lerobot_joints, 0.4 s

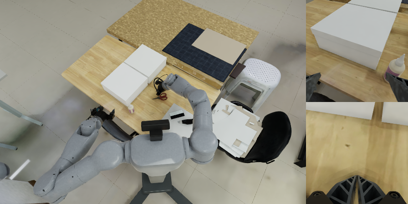R joints -18 -75 -24 -40 71 21 30, 576 -46 12, 27 42 -87, 85 -53 0, 0. L joints 161 -28 -131 -132 -64 18 5, 358 297 178, 78 -23 -58, -28 -96 1, 83. Camera -182 18 1267, 47 -2 -89, -7 -100 -2
{"right_j1.pos": -17.8, "right_j2.pos": -74.9, "right_j3.pos": -23.9, "right_j4.pos": -39.7, "right_j5.pos": 71.1, "right_j6.pos": 21.3, "right_j7.pos": 29.8, "right_grip.pos": 0, "left_j1.pos": 161.0, "left_j2.pos": -28.1, "left_j3.pos": -130.7, "left_j4.pos": -131.8, "left_j5.pos": -64.2, "left_j6.pos": 17.9, "left_j7.pos": 5.3, "left_grip.pos": 100}

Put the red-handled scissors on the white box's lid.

{"right_j1.pos": -12.2, "right_j2.pos": -72.0, "right_j3.pos": -26.1, "right_j4.pos": -46.0, "right_j5.pos": 68.1, "right_j6.pos": 24.4, "right_j7.pos": 33.9, "right_grip.pos": 18, "left_j1.pos": 161.0, "left_j2.pos": -28.1, "left_j3.pos": -130.7, "left_j4.pos": -131.8, "left_j5.pos": -64.2, "left_j6.pos": 17.9, "left_j7.pos": 5.3, "left_grip.pos": 100}
